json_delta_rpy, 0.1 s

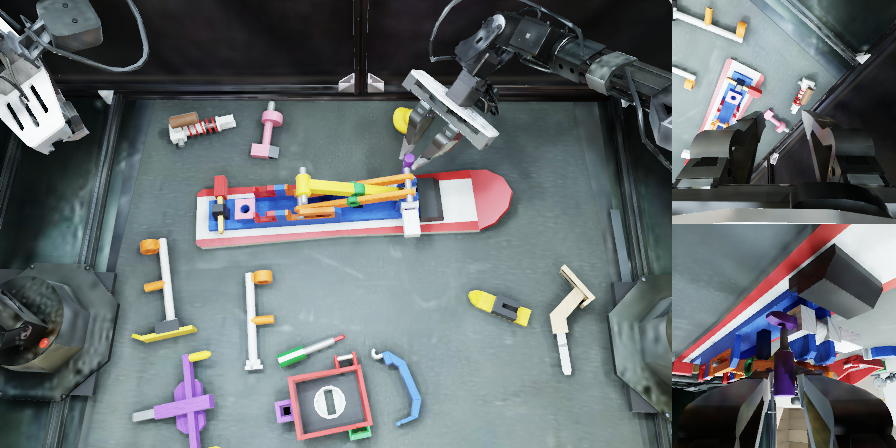R 257 -78 95, -51 50 -70, -71 -70 2, 14. L 208 343 286, 21 -12 -97, 80 59 10, 35. Camera -127 -7 849, 35 5 -94, 3 -100 -4

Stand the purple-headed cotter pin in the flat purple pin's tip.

{"right": {"position": {"x": 0.0, "y": -0.5, "z": -2.5}, "rotation": {"roll": -0.1, "pitch": -0.2, "yaw": 0.1}, "grip": 0.00}, "left": {"grip": 0.58}}
